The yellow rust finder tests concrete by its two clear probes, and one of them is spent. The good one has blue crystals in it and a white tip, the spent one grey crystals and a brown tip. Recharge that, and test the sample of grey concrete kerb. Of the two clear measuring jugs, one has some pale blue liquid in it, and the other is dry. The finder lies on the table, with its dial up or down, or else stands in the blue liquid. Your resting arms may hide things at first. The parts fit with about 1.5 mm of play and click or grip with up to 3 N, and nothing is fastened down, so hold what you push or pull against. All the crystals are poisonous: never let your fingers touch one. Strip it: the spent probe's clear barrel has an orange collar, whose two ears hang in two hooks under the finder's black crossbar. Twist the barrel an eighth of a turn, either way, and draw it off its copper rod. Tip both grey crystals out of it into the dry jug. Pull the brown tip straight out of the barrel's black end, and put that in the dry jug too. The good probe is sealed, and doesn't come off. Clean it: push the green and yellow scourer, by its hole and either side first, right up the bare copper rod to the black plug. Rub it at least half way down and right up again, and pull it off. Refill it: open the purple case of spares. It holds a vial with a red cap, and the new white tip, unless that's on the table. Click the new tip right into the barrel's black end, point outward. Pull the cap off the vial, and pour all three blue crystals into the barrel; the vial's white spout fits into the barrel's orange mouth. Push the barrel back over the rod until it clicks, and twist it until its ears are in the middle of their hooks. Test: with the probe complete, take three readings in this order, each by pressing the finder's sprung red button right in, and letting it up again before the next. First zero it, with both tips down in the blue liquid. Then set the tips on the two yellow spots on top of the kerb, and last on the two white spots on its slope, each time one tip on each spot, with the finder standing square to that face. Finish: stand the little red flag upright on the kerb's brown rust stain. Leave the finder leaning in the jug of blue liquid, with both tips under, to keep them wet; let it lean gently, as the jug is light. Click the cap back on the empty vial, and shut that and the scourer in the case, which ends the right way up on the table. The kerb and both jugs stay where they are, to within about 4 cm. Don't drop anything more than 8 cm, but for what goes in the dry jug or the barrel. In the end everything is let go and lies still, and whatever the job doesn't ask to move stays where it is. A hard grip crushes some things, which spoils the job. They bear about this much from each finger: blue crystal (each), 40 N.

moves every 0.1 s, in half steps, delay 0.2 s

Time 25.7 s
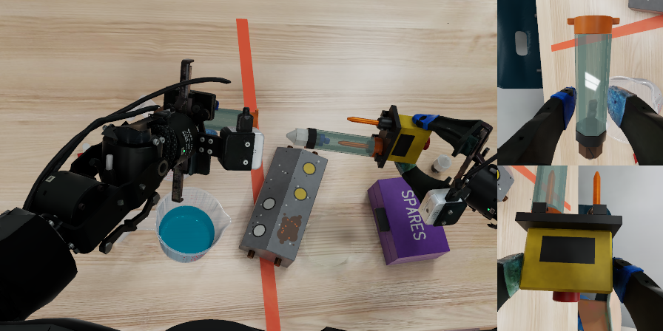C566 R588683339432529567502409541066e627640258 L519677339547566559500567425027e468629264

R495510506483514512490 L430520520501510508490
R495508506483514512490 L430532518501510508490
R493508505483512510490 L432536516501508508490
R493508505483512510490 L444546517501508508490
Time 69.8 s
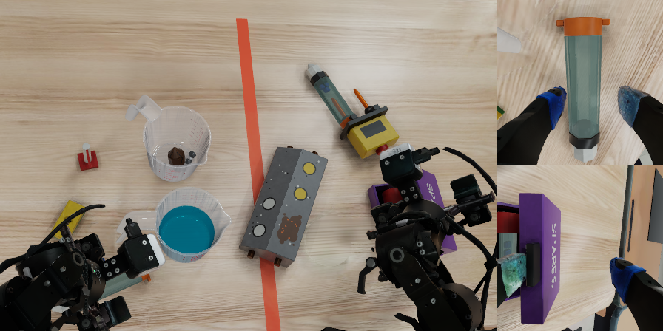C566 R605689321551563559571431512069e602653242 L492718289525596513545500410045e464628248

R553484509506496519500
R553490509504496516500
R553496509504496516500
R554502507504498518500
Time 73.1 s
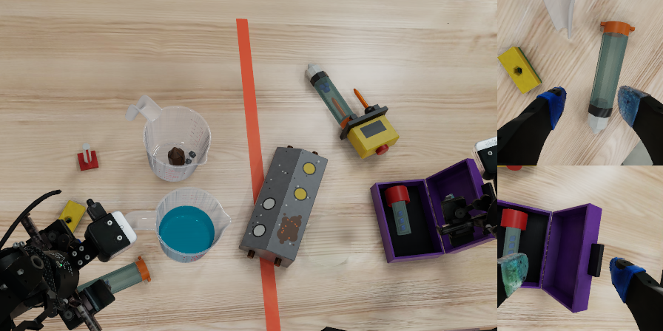C566 R612687323507582558592472529069e617646240 L486705295532589532563505423045e460616245

R453506554498490518520 L470496519511480491500
R452510558498490518511 L470496523511480491500
R456518558498492518500 L472500519509480491500
R462524561499492516500 L476502522511480489500
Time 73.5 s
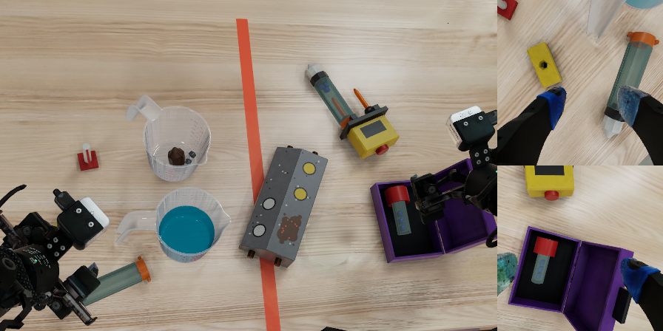C566 R601691333491585551591486540089e615649252 L480703300532583545575506434045e460615245

R464526559500494516500 L478504518511482489500
R480512542503498510500 L487506511505490492500
R488514537503500508500 L491508507505490494500
R490518541503500508500 L497506510507488493500
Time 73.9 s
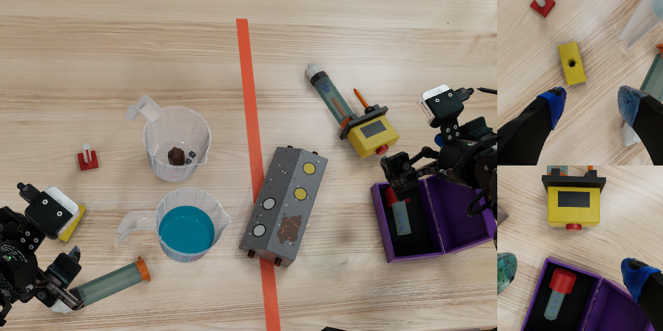C566 R595697340480586548589495545089e611650262 L475703303531578554582506443045e460617245

R488518541503500506500 L499508506505490492500
R495514536504500504500 L497508506505492494500
R495508530504500504500 L497508506505492494500
R497504528506502505500 L500506504503492494500
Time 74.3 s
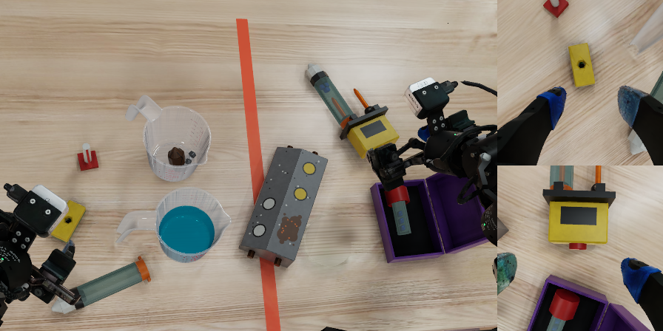C566 R592702345475586545588500547089e609650267 L474704305531575559586505449045e461619245

R498500526506502503500 L500506502502494496500
R502496520 L502504500
R502490518506502501500 L504510500503492494500
R502488516506502501500 L504514502507488491500
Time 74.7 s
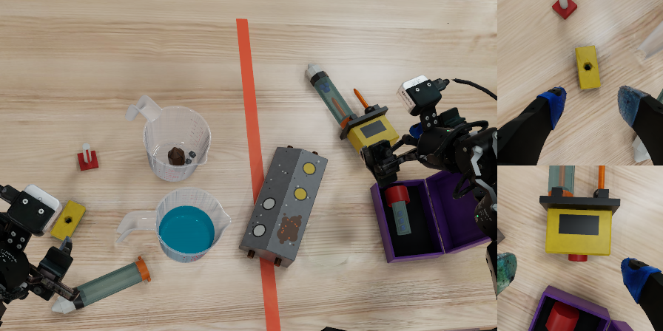C566 R592704347474586545588502548089e608650270 L473704306530573561588504452045e461620245

R502486518508502501500 L504518500509486491500
R502486516508502501500 L502518500507486491500
R502486516506504501500 L502512498503492494500
R503490512 L504506498
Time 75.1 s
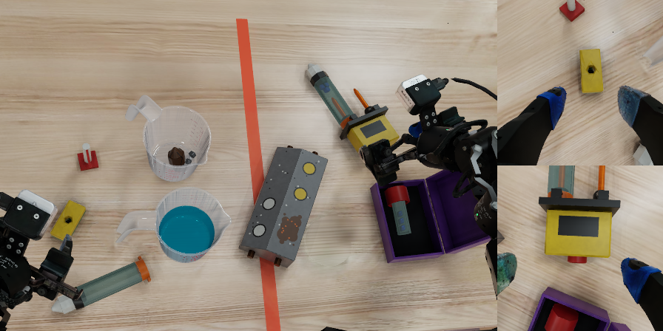C566 R592704347473585545588502548089e608649270 L473706307528568568592502460045e462623244

R501492508 L504502498
R502496504e508496501 L504502498
R502500502 L504502498
L504502498
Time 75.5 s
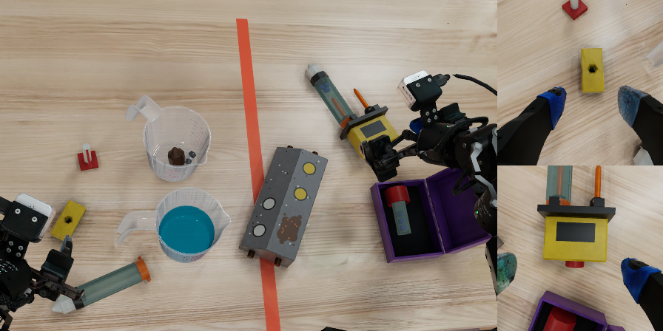C566 R591703348474584547588502547089e608649271 L472707307528568568592502461045e463624244

L506502499
L504502500
hold
hold
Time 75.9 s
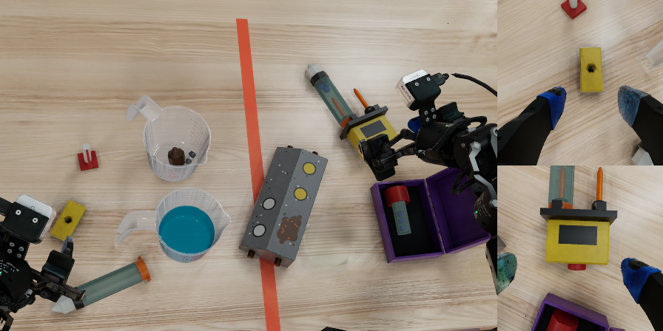C566 R591703349473584547588501547089e608649271 L473707306528568568592501461045e463624244

hold
hold
R495518508 L503518508
R495532514 L506532517
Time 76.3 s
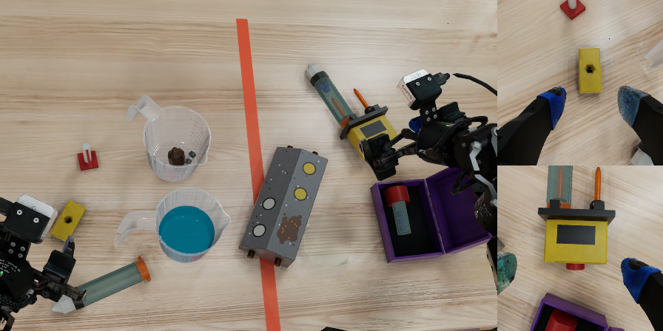C566 R591703349474584547588501547089e608649272 L473707307528568568592501461045e463626245

R495536510 L510534521
R491532505 L506526519
R493522505 L505518513
R494518503 L505516509
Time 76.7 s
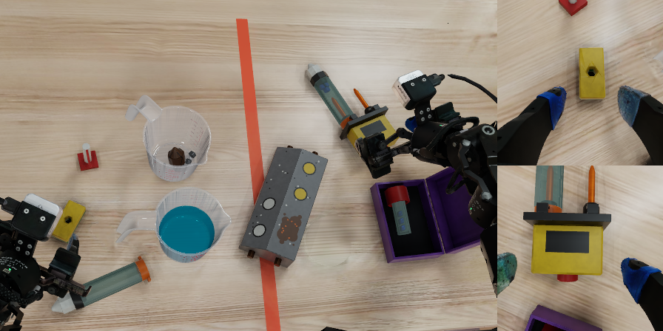C566 R591709352474584548589501546089e607648275 L474713309527568569593501462045e466631246

R494516503 L505514509
R492516501 L505514509
R492516501 L503512508
R492516501 L503512508
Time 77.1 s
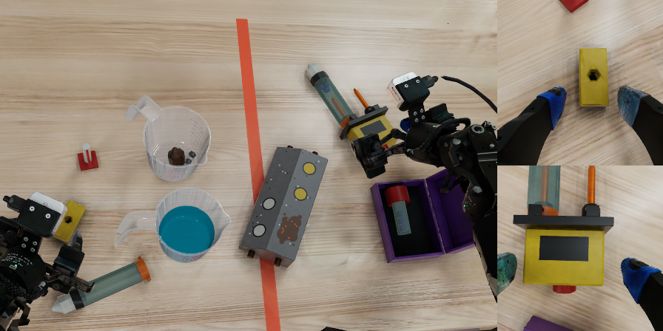C566 R591712353475584548589501546089e605647278 L475716311527568569593501462045e468634248

R494516501 L505512509
R494510499 L504508504
R494504497 L504502502
R494502497500498500460 L502502498498502500460
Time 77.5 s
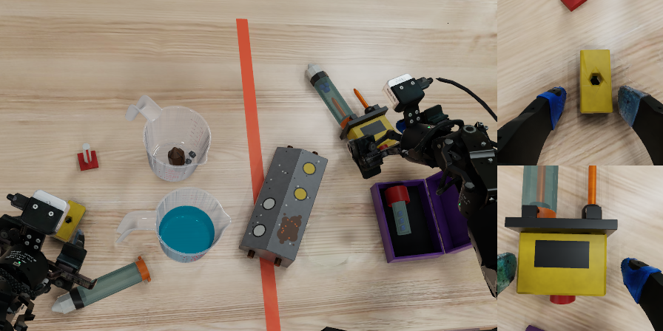C566 R591714353475584548589501546089e604647280 L475718313527567569593501463045e470636249

R494502497500498500460 L502502498500502500460
R494500497500498500460 L502502500500502500469
R494502497500498500460 L500502498498500500476
R496502498500498500460 L500502498498500500476
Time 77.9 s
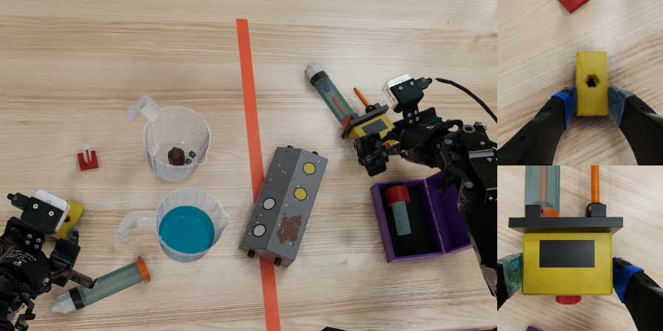C566 R591714353475584548589501546067e603647280 L475718313527567569593501462026e470636250

R496500498500500500460 L500502498498500500476
hold
hold
hold
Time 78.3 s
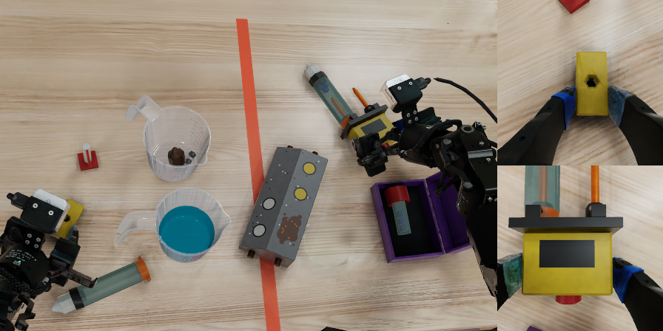C566 R590714353474584548588500547067e603647280 L475718313527567569593501463026e470636250

hold
R496464504500500498490 L509466507494498495490
R489430505503502494490 L519432516491498491490
R472398519511502493490 L539402536491496485490
R465386529513504491490 L546398546486492483490
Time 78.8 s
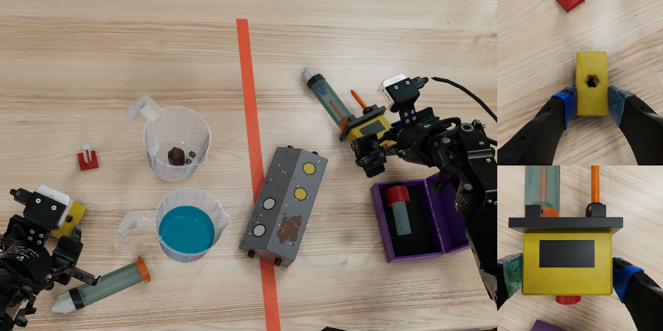C566 R587707352478586546588498547067e603648277 L478711314529571564593494464026e466631249

R447386529517504488490 L561398552486492479490
R439392528517504486490 L562394562490490479490
R433420526521502486490 L557410556490492483490
R437446524525502486490 L550424549493492485490
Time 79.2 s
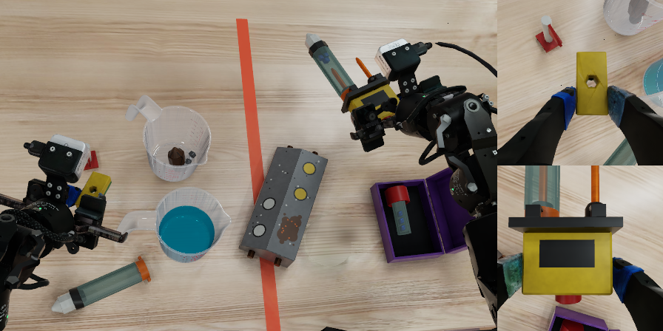C566 R581690355488585552589487543067e601649276 L488697319534577555594478472026e462624249

R442466515521502486490 L546432546493492487490
R463478511513500493490 L529454533499496492490e510522505
R467494509516500498490 L537454536501494490490e515532507
R467506509525502494490 L543456532491490487490
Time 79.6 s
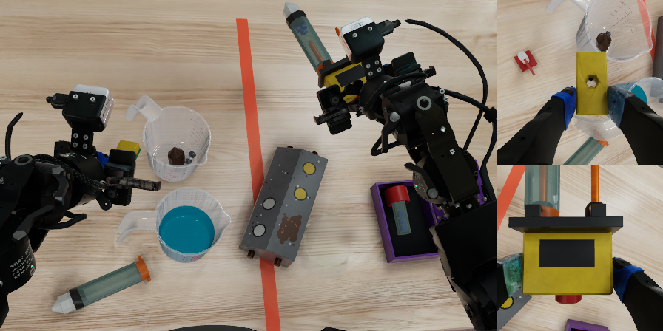C566 R569684358494578562588474541067e595650276 L496685327537578550593470478026e463624252

R456518500525500492490 L559446538490492483490
R465518493512498497490e498502496 L535456537499494490490
R478518494514498499490e509502495 L537458538499492492490e528534527
R480514498524496498490 L545460536491490489490e539544538
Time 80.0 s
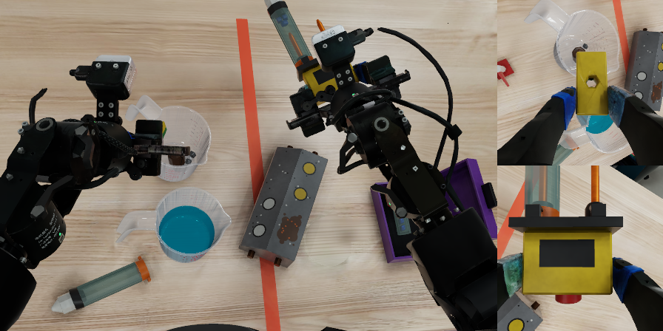C566 R561686358497570572587467536067e592651274 L504680330540580545591462485026e467630257

R475524492526496496490 L562448546492488481490
R485524489514498497490 L535464533497492490490
R483518486514494501490 L535468535497492492490
R481508488524492502490e509504487 L545472536487488491490e549524551
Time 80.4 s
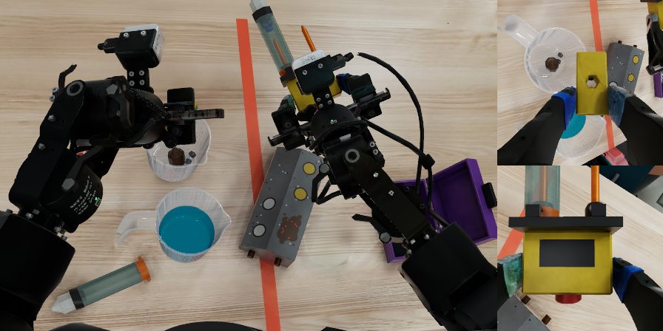C566 R558691356496559581586460533067e592652271 L513673335544580541589455493026e473635264

R480516482524492502490e505504484 L562464546487490487490e560524564
R488518483512494499490 L543470536495492487490
R495510486514494501490 L537480538493490489490
R489500485524490502490 L546486542485486489490
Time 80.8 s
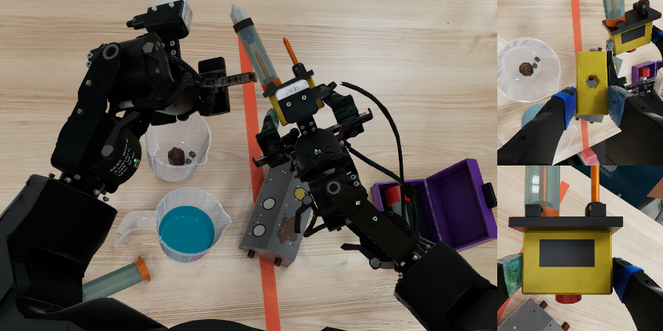C566 R554694353491548587585458532067e592654268 L523669341547581535586450502026e481638273

R486504477524488502490 L562484546485488487490
R491510471518488502490 L548500545485488487490
R492500475518488502490 L530516541485488489490
R494494481518490504490 L521524534487490493490
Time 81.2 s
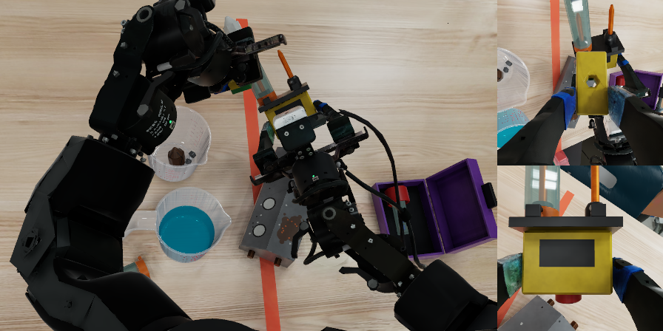C566 R551694348481533592583456533067e593655264 L532669348550582528581444518026e489637283

R497496486514492501490 L519516530491492493490
R499498490510494501490 L516510524495494493490e535496517
R497494488510494501490 L506502517e521502508
R497490488512492501490 L503496508
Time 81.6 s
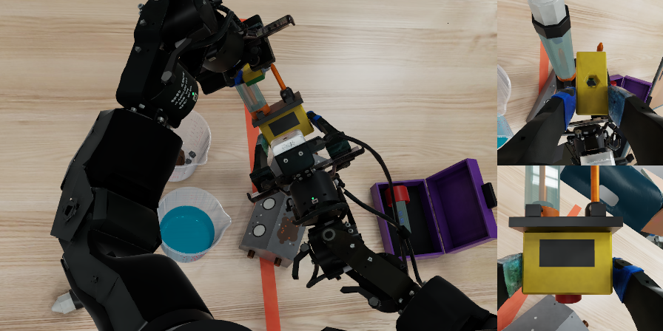C566 R549694345476525594583455534067e594655261 L535673352551582524579444525026e495635287

R497492486512492501490 L499496506
R497490488510492501490 L499496506
R497492488510492501490 L499496506
R497490488510492501490 L499496506
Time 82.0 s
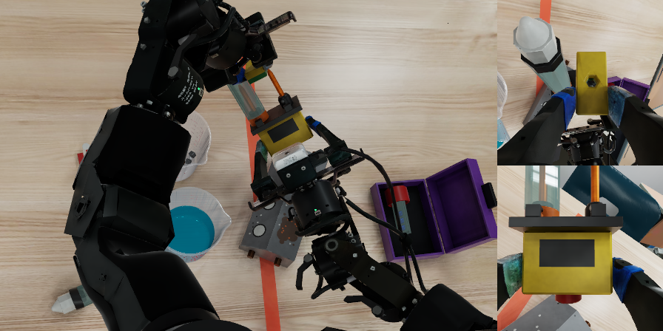C566 R549693343471519594581454535067e595655260 L535673353552582524578443526026e497636288

R497492490508494501490 L500498504
R499496494
R500494500
R500496500
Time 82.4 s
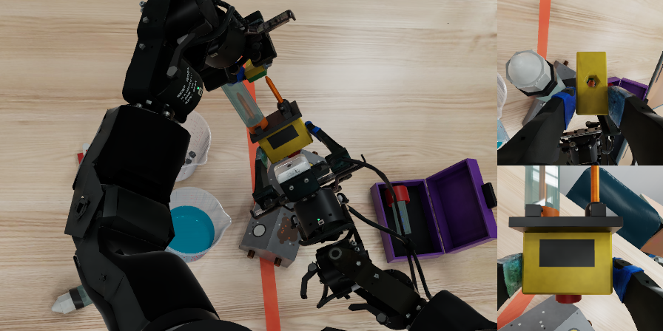C566 R548692341467515593580453536067e596655259 L535673353553581524577442526026e497636288

R500496500
R500496502
hold
hold
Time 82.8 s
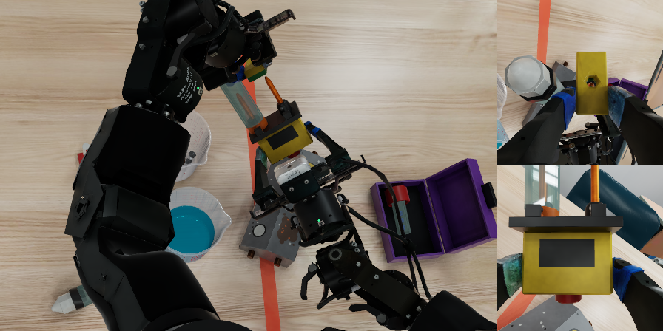C566 R548692341467515593580452536067e596655259 L535673353553581525577442526026e497636288

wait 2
L504504500
L506506501
L508508497
L507510493
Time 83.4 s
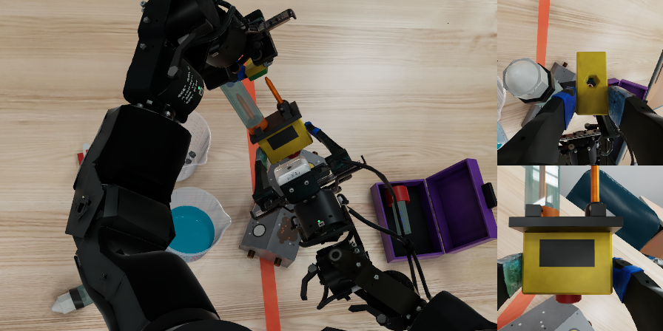C566 R548692341467515593580452536067e596655259 L536673354553581525577442525026e497636288

L509512489
L511512489
L513514487
L515516485
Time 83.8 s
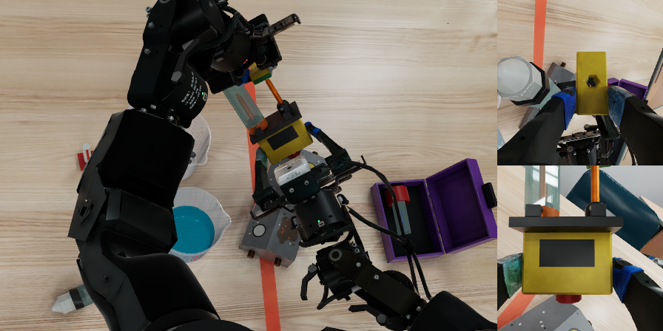C566 R548692341467515593580452536067e596655259 L537674353553581526577441525026e498637287

L516518483
L516516483
L518516482
L518518482
